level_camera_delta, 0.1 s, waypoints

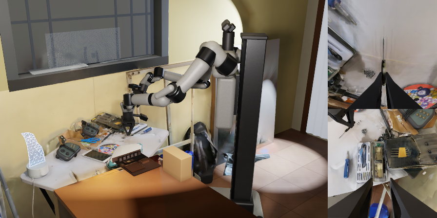R -170 721 2047, -36 82 -45, -79 0 62, 29. L -199 815 1836, -2 100 1, 24 1 -97, 6. Camera 856, 0 34 94, 100 0 0

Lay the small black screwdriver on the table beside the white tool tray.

R500500500500500500501 L501499498499499500494
